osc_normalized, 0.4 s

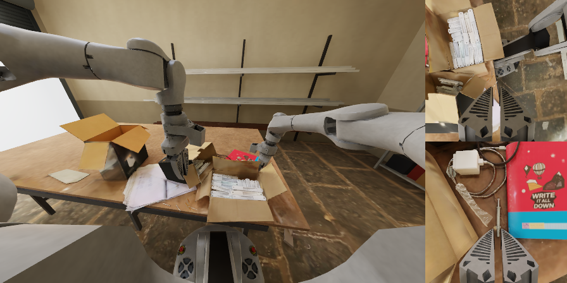R 361 -256 17, 4 15 -99, 80 -59 -6, 18. L 113 144 245, 0 0 -100, -96 29 0, 18. Base. Camera -242 24 566, 89 1 -45, 1 -100 0

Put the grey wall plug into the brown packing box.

[0.014, 0.006, 0.003, -0.001, -0.007, 0.000, 1.00, 0.000, 0.000, 0.000, 0.000, 0.000, 0.000, 0.70, 0.000, 0.000, 0.000]
